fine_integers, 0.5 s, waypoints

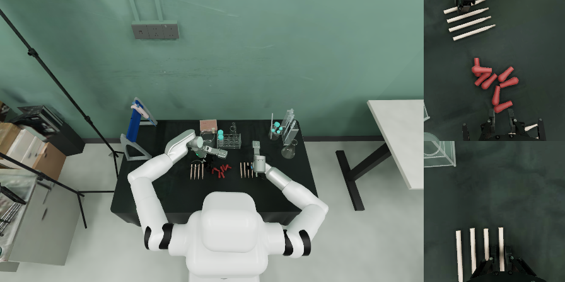R 474 -178 12, 35 0 -94, 0 -100 0, 15. L 461 69 67, -8 -38 -92, -98 22 0, 23. Camera -120 35 1283, 53 3 -85, 4 -100 -1
47419,-17780,1187,30915,83,5514,1475,46080,6864,6687,17577,-21985,3556,2262

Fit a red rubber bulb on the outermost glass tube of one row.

47239,-17991,912,30889,34,5405,1590,46631,6117,6061,16684,-23028,3012,2206
